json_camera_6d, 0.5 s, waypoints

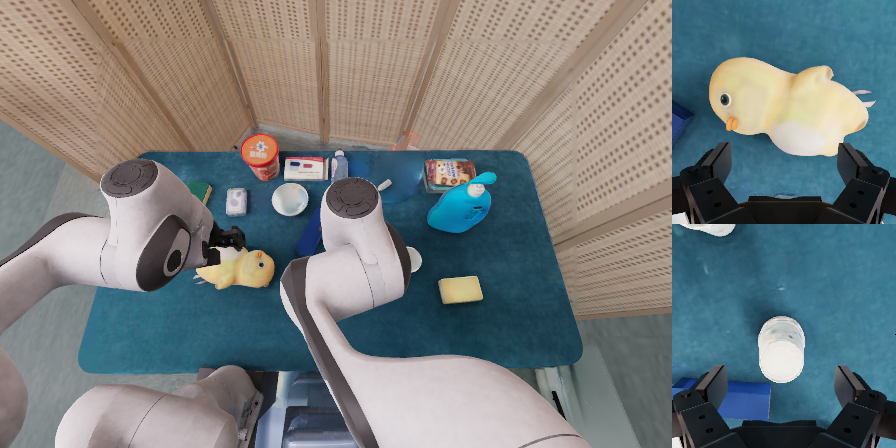R 19 87 679, -1 38 93, -32 88 -36, 78. L -275 61 681, -1 38 93, -98 17 -8, 78. Camera 871, 1 -37 -93
{"right": {"position": [0.019, 0.087, 0.679], "rotation": [0.946, 0.303, -0.117, -0.324, 0.876, -0.358], "gripper": 0.078}, "left": {"position": [-0.275, 0.061, 0.681], "rotation": [0.186, 0.911, -0.369, -0.982, 0.169, -0.080], "gripper": 0.078}}

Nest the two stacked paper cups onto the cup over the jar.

{"done": true}
